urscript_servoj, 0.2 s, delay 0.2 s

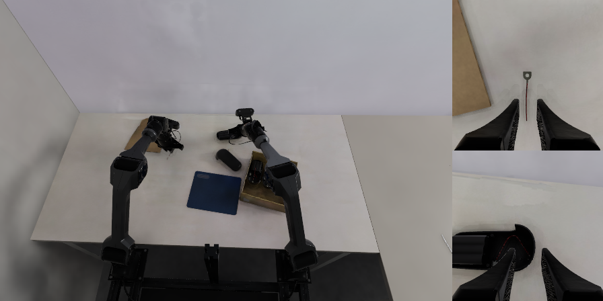R joints 18 138 -113 -9 31 16, 590 -125 74, 61 12 -79, 15 -99 -3, 28. L joints -8 132 -110 -3 63 12, 485 221 41, 9 -3 -100, -34 -94 0, 19. Camera -166 -36 1053, 54 -1 -84, 2 -100 2
servoj([0.3112, 2.4094, -1.9650, -0.1584, 0.5488, 0.2876]) # right
rq_move(184) # right
servoj([-0.1427, 2.3046, -1.9119, -0.0518, 1.0950, 0.2086]) # left
rq_move(207) # left

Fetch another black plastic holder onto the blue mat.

servoj([0.3110, 2.4504, -2.0152, -0.1823, 0.5151, 0.2608]) # right
rq_move(182) # right
